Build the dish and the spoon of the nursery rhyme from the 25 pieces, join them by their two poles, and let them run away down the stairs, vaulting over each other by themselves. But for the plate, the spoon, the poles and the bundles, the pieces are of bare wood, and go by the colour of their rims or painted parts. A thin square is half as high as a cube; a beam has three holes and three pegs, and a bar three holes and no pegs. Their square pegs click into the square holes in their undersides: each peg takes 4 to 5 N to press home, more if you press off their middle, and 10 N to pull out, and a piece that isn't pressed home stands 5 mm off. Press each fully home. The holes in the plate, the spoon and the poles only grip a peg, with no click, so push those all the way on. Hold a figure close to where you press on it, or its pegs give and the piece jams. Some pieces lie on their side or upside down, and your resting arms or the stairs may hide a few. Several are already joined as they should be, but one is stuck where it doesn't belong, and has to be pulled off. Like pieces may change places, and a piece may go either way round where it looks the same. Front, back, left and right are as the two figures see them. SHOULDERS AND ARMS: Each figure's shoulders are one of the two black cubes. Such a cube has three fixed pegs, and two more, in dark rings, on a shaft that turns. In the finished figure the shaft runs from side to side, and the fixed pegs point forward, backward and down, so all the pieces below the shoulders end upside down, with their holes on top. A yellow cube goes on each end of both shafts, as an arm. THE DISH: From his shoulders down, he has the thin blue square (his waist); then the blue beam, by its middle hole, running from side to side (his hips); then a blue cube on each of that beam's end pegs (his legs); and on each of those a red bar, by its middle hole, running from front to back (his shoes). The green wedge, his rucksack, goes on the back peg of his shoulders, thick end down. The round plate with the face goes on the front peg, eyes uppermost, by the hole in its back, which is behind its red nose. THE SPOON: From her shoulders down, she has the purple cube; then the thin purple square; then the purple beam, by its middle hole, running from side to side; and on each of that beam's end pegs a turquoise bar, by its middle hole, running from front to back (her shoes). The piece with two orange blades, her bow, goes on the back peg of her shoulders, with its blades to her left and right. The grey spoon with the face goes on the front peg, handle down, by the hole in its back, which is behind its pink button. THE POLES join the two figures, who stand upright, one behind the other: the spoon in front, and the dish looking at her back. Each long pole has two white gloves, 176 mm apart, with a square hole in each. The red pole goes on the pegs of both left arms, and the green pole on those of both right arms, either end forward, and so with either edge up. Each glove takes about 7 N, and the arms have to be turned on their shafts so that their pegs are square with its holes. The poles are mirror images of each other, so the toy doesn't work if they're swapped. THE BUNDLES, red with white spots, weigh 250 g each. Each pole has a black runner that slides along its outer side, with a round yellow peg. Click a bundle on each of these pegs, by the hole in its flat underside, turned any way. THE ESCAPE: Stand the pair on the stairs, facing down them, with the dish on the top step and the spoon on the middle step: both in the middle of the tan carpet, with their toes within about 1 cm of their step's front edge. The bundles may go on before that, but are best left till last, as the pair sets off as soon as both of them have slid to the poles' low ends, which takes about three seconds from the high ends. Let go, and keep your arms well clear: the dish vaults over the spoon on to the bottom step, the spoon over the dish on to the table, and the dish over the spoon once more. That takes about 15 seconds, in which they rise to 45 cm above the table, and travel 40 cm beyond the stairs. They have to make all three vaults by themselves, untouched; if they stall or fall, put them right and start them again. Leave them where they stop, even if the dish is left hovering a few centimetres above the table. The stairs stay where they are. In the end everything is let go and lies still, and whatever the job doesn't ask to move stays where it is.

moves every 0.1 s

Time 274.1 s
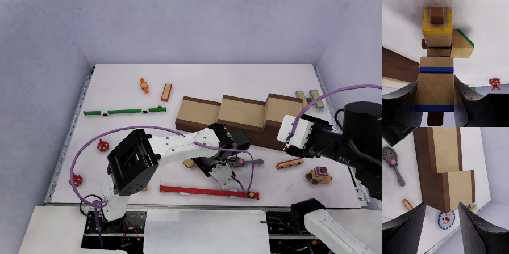C559 R563633327450558565529441575045 L499693336478595522430500429031

L500490500
L500490500
L501489500
L501489500
L501489500
L502491501
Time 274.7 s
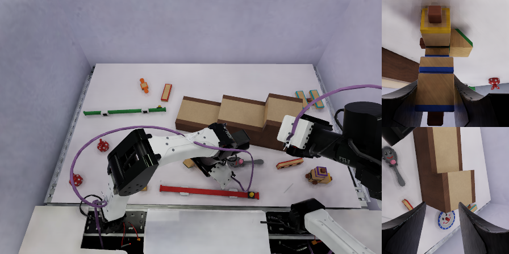C559 R563633327450558565529441575045 L499693336477595522430500429031

L502492501
L502493501
L502494501
L502495501
L502495501
L502496501
L502497501
L502496501
L502496501
L502496501
L502497501
L502496501
L502497501
L502497501
L502497501
L502497501
L502496501
L502497501
L502497501
L502497501
L502497501
L502497501
L502497501
L502497501
L502498501
L502498501
L503499501
L502499501
L502499501
L502499501
L502499501
L502499501
L502499501
L502499501
L502499501
L502499501
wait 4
L499503500
L499506500
L498507500
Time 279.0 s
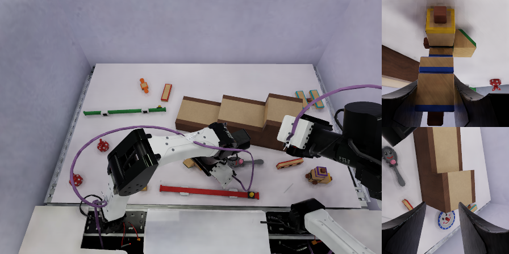C559 R563633327450558565529441575045 L500693336479595523430501429031

L498507499
L496506498
L495506497
L495506497499501503490
L495506497499501503490
L494506497499501503490
L495506497499501503490
L495506496
L495506496
L495506496
L495506496
L495506496
L494506496
L495506496
L495506496
L495506496
L495506496
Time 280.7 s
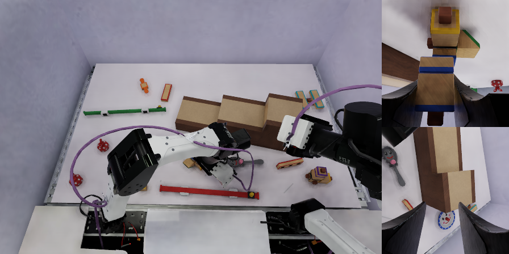C559 R563633327450558565529441575045 L500693337480595523430503429031

L494498495
L494490495
L495487496
L495485496
L497485498
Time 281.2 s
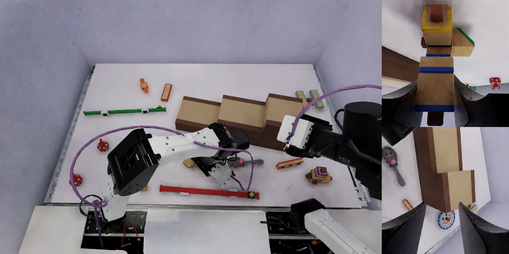C559 R563633327450558565529441575045 L499693336477595522430500429031

L500486499
L501488499
L501491499
L501493500
L501494500
L501495500
L502496499
L501497499
L501498499
L501498500
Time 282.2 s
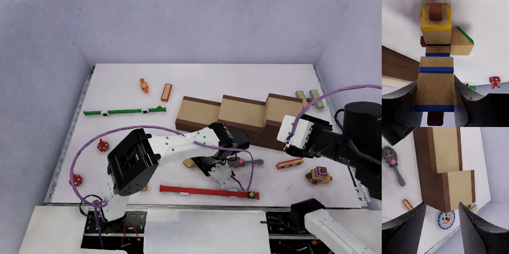C559 R563633327450558565529441575045 L499692336477595522429500429031

L501498499
L500498499
L500498499
L500498499
L500498499
L500498499
L499498499
L499498499
L499498499
L500497499
L500497499
L500497499
L500497499
L499497499
L499497499
L499497500
L500498499
L501499498
L501500498
L501500498
hold
L501499498
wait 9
L500502500
L501505500
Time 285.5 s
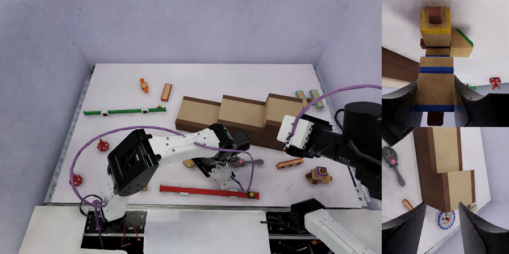C559 R563633327450558565529441575045 L499693336477595523429500429031

L501505500
L501504501
L501504501
L501504500
L501504500
L500504500
L501504500
L501504500
L501504500
L501504501
L501504501
L501504500
L501504500
L501504501
L501504501
L501504500
L501504500
L501504500
L501496501
L501488501
L501485501
L501483501
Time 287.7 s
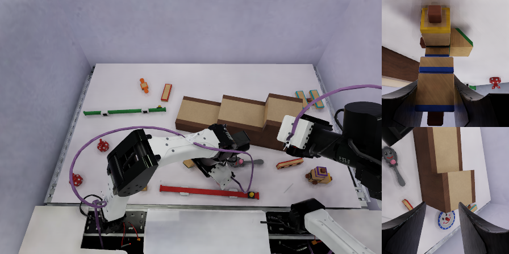C559 R563633327450558565529441575045 L499692336477595523429500429031

L502485501
L501488500
L500492500
L501494500
L501496501
L501497501
L501498501
L501500501
hold
L501501501
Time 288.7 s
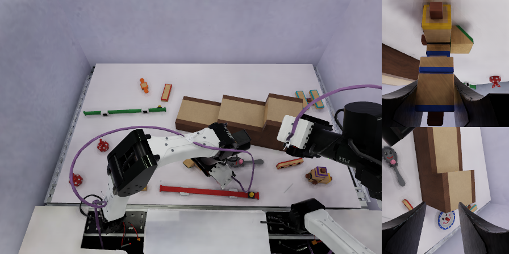C559 R563633327450558565529441575045 L499691336477595523429500429031

hold
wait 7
L500502499
L499504499
L499504500
L499504500
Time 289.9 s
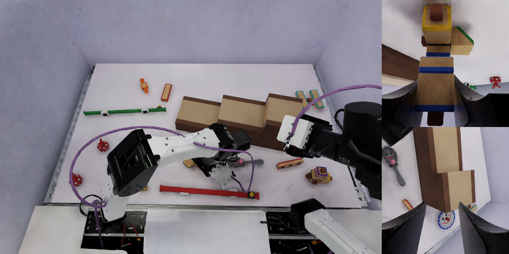C559 R563633327450558565529441575045 L499692336477595523429500429031

L500502500
L501502500
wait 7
L499504500
L499507500
L499509500
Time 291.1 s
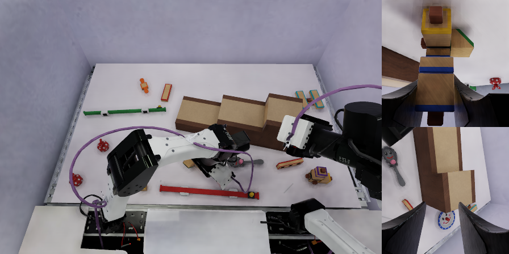C559 R563633327450558565529441575045 L499693336478595523429501429031

L500507500
L500506500
L499506500
L499506500
L500505500
L500506500
L499505500
L499505500
L499506500
L500505500
L499506500
L499506500
L499506500
L500506500
L500505500
L500505499
L500505499
L500497499
L501489498
L501487499
L501485499
L502485500
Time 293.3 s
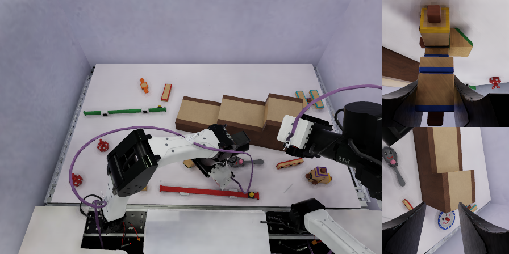C559 R563633327450558565529441575045 L499692336477595523429500429031

L502487500
L502490501
L502493501
L502494501
L502496500
L503497500
L502498501
L502499501
L502499501
L502499500
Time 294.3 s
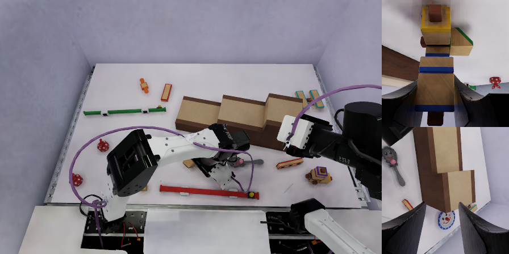C559 R563633327450558565529441575045 L499692336478595523429500429031

hold
hold
hold
hold
hold
hold
hold
L501500500
L502501500
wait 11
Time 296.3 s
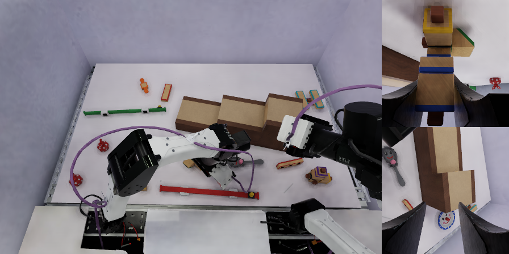C559 R563633327450558565529441575045 L499692336478595523429501429031

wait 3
L500503499
L501506499
L501508499
L501508499
L500506499
L500505499
L500505499
L500505499
L500505499
L500505499
L500505499
L499505498
L499505498
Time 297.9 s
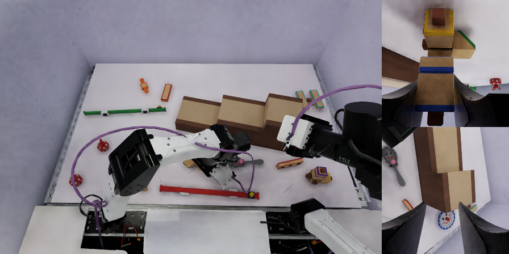C559 R563633327450558565529441575045 L500693336478595523429501429031

L499504498
L499503498
L498502498
L498502498
L498502498
L497502498
L497502498
L498502498
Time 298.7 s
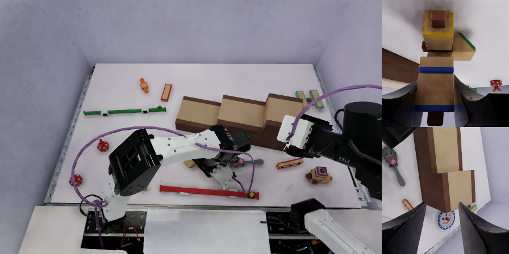C559 R563633327450558565529441575045 L500694336478595524429502429031

L498501498
L498501498
L497501499
L499502499
L500504500
L501513496496499500490
L503522491493499500490
L503528487490499499490
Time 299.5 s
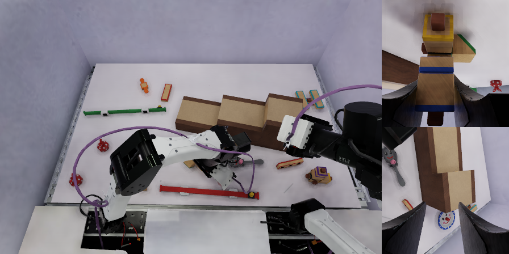C559 R563633327450558565529441575045 L500695336477595523429501429031

L503533483488498499490
L503533482487498498490
L503535481486498498490
L503535481487498498490
L503535481487498498490
L504535482486498499490
L506535483485498500490
L505535482487498500490
L504536481489498500490
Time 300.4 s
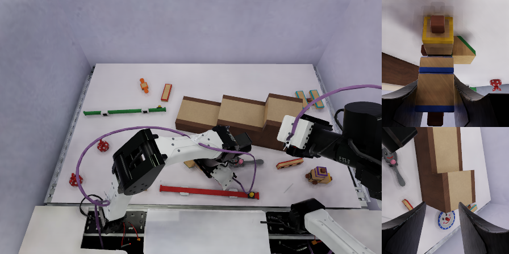C559 R563633327450558565529441575045 L500696336476594523430499429031

L502535480489498497490
L500535479489498495490
L501534481486499495490
L502534482483499495490
L502525487487499499490
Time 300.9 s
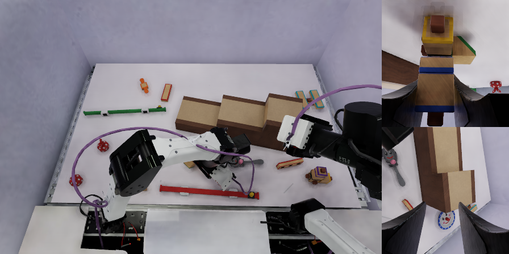C559 R563633327450558565529441575045 L500696336478594525429502429031

L503517490492500500490
L502508495495500500490
L500499499498500501490
hold
hold
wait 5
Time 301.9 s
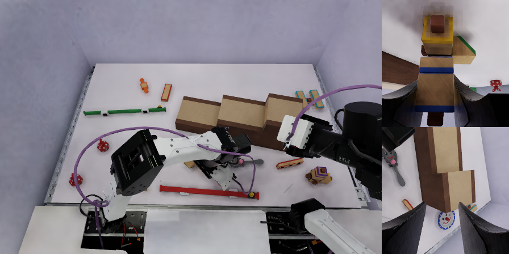C559 R563633327450558565529441575045 L500696336477594524429501429031

hold
hold
L501500499499500499540
L501500499499500499540
L501500499500500499538
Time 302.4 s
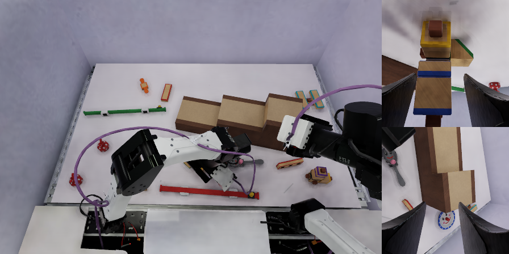C559 R563633327450558565529441575045 L501697335478595521430499429068

L500498503
L499496504503501501500
L499496505503501501500
L499496505504501501500
L498495505504501501500
L499495506504501501500
L499492505504501501500
L500489504504501501500
L502482503504501501500
L504476501504501501500
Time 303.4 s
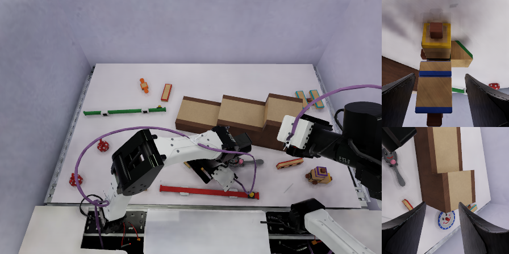C559 R563633327450558565529441575045 L502696335479596520430499429070

L505466499504500501500
L505459496504499501500
L502451496504494499500
L498447498504489497500
L491454504504483495500
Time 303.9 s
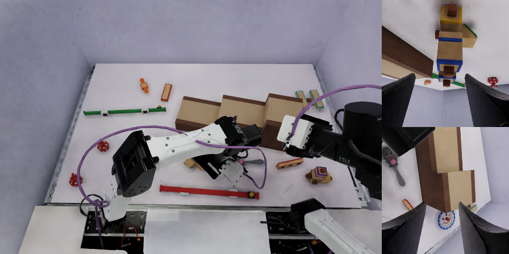C559 R563633327450558565529441575045 L507681334484596521433505426070

L486462508504480493500
L481473513504477492500
L479476518505475490500
L482476521507475488500
L486474522508475486500
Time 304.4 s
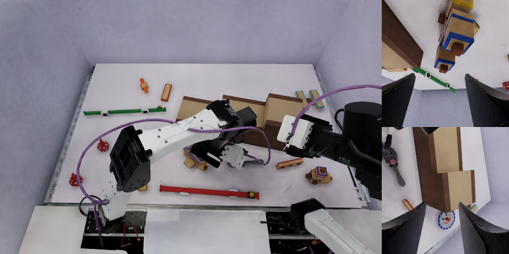C559 R563633327450558565529441575045 L503677339486598516455508411070

L488474524510476484500
L490473527511476482500
L490474529512475482500
L490476531512475482500
L490479533512475483500
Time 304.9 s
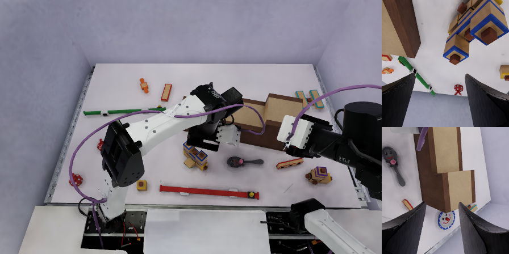C559 R563633327450558565529441575045 L498675347495598517483516403070

L490480535513475483500
L489481537513475482500
L488481538514475482500
L487482539514475483500
L485484540514475484500
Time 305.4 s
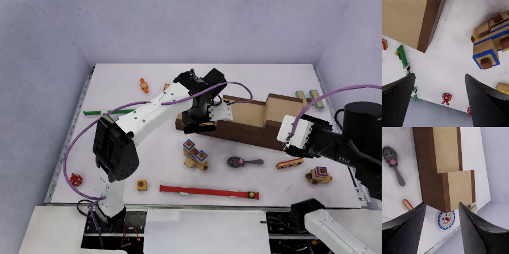C559 R563633327450558565529441575045 L493674359504597523514522404070

L484488540513475485500
L483490541513475485500
L482492542513474485500
L482494543513474486500
L482496544512474486500
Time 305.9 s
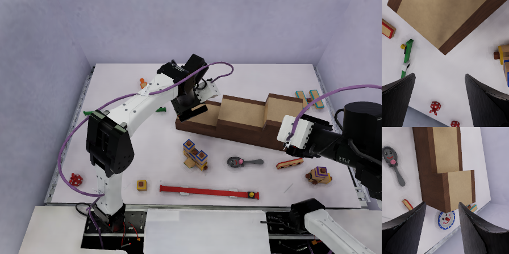C559 R563633327450558565529441575045 L486674373510594532545524414070

L481499545512474487500
L481505545511474487500
L481510546510474487500
L482514545510474487500
L482515544509474488500
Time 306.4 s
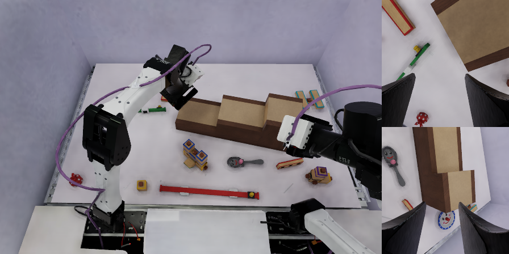C559 R563633327450558565529441575045 L479678387512591540571520432070

L481516544509474488500
L481515544510474487500
L480515545510474487500
L480514546511474486500
L481516544510475487500
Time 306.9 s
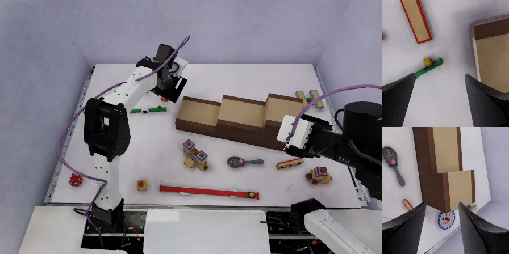C559 R563633327450558565529441575045 L471687399512588546589511456070

L483516541509477488500
L485511536509480490500
L489506533509484492500
L492501531510487494500
L494498529510489495500
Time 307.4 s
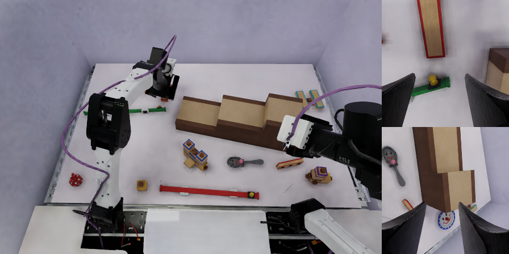C559 R563633327450558565529441575045 L467696406511587548596502473070

L494495528511491496500
L494492527511492497500
L495488525511493498500
L495489523510494499500
L496491523509495499500
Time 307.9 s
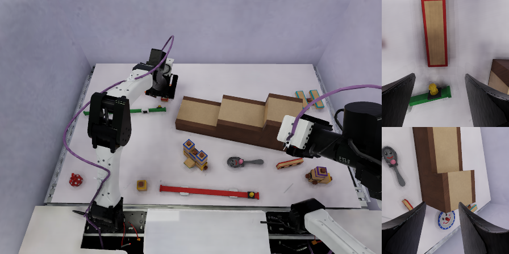C559 R563633327450558565529441575045 L466699409511586549598500478070

L496493524509495500500
L496492524509495500500
L495490521509495500500
L495487519509496500500
L495485519510496500500
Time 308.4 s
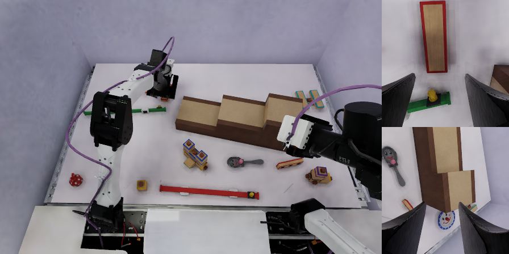C559 R563633327450558565529441575045 L467701410511586549598499479070

L495485519510496500500
L495485518510496500500
L495485517509496500500
L494486516509496500500
L494486516508496500500
L494486516508496501500
L494486515508496501500
L495486515508496501500
L495486515508496501500
L495486515508496501500
L495486515508496501500
L495486515508496501500
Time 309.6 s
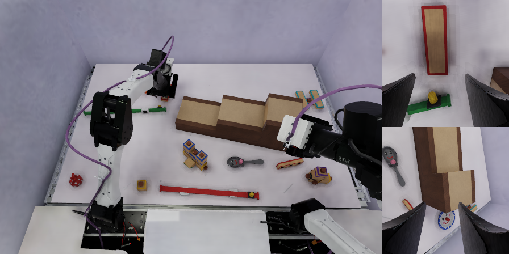C559 R563633327450558565529441575045 L467700411512585551598499479070

L495486515508496501500
L495487512507497501500
L495489509505497501500
L496491506504498501500
L496492505503498501500
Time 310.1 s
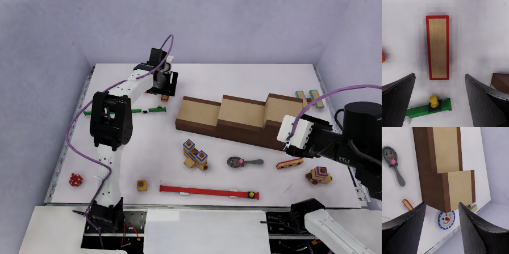C559 R563633327450558565529441575045 L467699414511583554598499481070

L497492504503499501500
L497492504503499501500
L497492504503499501500
L497492504
L497492503
L496493503
L496493503
L497493503
L497493503
L496493502
L496493502
L496493502
L496493502
L496493502
L497493502
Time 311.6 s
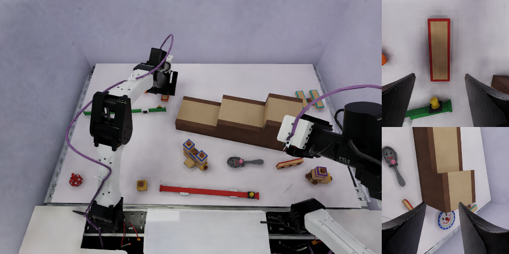C559 R563633327450558565529441575045 L466699414511583555598500481070

L498494501
L499494500
L499494500
L500494500
L500494500
L500494500
L500494500
L500494500
L500495500
L500495500
L500495500
L500495500
L500495500
L500495500
L500495500
L500495500
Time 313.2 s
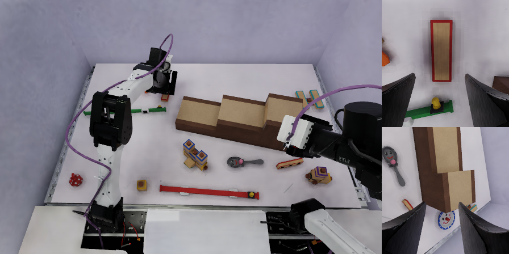C559 R563633327450558565529441575045 L466698415510582556598501482070

L500496500
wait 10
L501504502499499499500
L502507506
L503512510
L503518512
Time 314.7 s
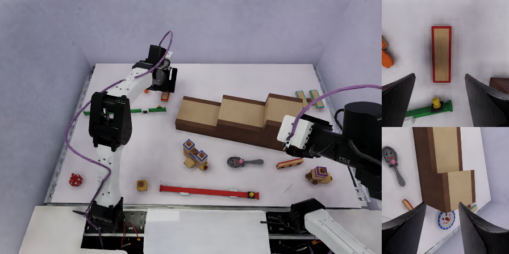C559 R563633327450558565529441575045 L467694417511580559598500482070

L502524508497499500500
L501534506495499500500
L501536505495499500500
L501533507496499500500
L501528507497499500500
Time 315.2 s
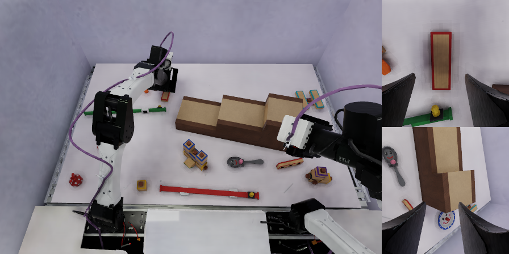C559 R563633327450558565529441575045 L467698419510581558598500482070

L502526508
L502526509
L502526508
L501527508
L501526506
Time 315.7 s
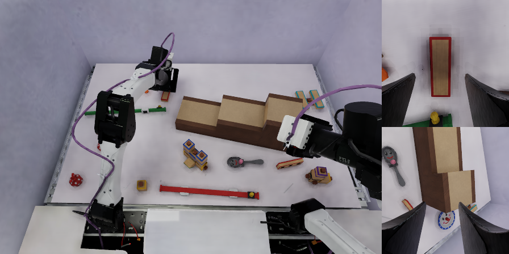C559 R563633327450558565529441575045 L467700420510581558598500482070

L501524506
L501522505
L501521504
L500521503
L500522502
L500522502497499500500
L500522502497499500500
L500522502497499500500
L500522502497499500500
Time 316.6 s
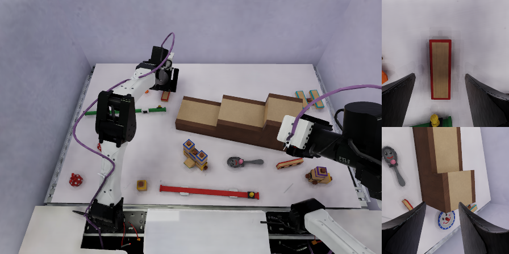C559 R563633327450558565529441575045 L467701421510581558598500482070

L500522502497499500500
L500521501497499500500
L500515500
L501504501
hold
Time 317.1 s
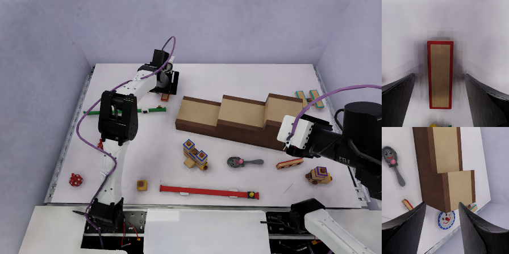C559 R563633327450558565529441575045 L467706421510582556599500483070

hold
hold
hold
L501499500500500500460
L501500500500500500460
L501500500500500500460
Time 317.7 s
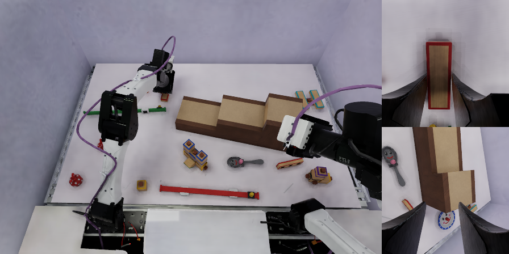C559 R563633327450558565529441575045 L467706422510582556599500483032

L501500499500501500468
L501501499500501500470
L501501499500501500470
L501501499500501500470
hold
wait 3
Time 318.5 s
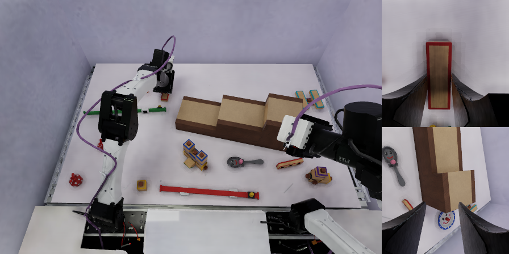C559 R563633327450558565529441575045 L467706422510582557599500483031

L500501498
L500502498
L500502497
L500502497
L499502497
L499502497
L499502497
L500502497
L500502497
L500499497
L500495497
L501486496
L502477495
L512462483499504500490
L522447474499507500490
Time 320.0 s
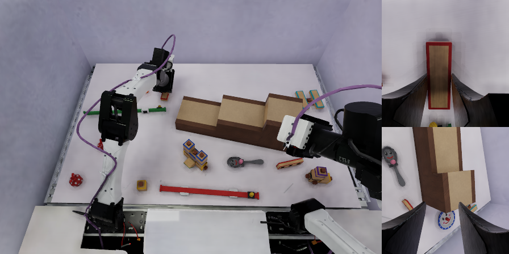C559 R563633327450558565529441575045 L467704421510583556599500483031

L529439460499510501490
L527443465501509500490
L529444458501511500490
L523456456500510500490
L520467450497510501490
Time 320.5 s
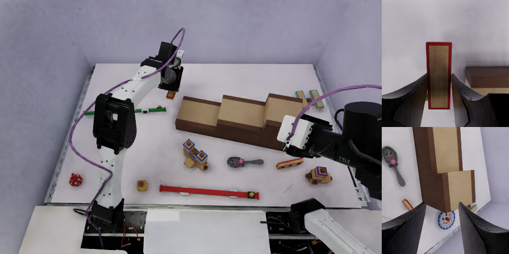C559 R563633327450558565529441575045 L477689410515582556596501473031

L519469450497510500490
L521469450498511499490
L522470448498511498490
L520473447498511498490
L519475447498511497490
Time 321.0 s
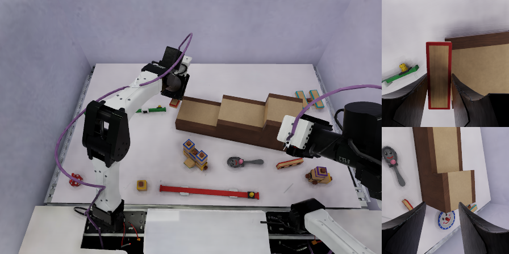C559 R563633327450558565529441575045 L484682395521583552593500463031

L518478446498511497490
L517481447498511497490
L517480447499511497490
L518479447500512498490
L517479448501512498490
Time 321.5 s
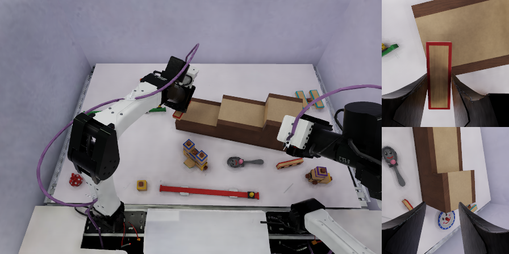C559 R563633327450558565529441575045 L489678377527583548588498453031

L516478448501512498490
L513479447501513499490
L511481448501513499490
L508484446501513500490
L505488446501513501490
